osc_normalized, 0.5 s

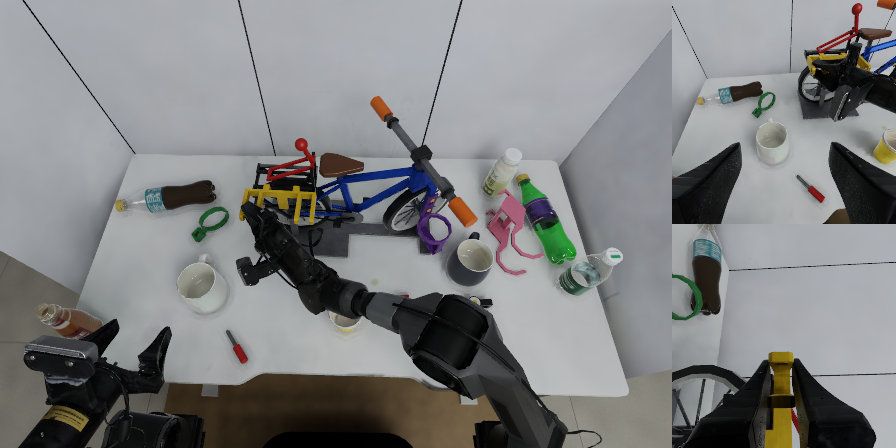R 382 180 213, 74 68 -3, 4 0 100, 18. L 128 292 292, 87 -11 -48, -12 -99 1, 74. Camera 1 -6 850, 49 2 -87, 3 -100 -1

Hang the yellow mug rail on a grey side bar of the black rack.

[-0.002, 0.001, -0.067, 0.000, -0.029, 0.001, 0.93, 0.000, 0.000, 0.000, 0.000, 0.000, 0.000, -0.49]
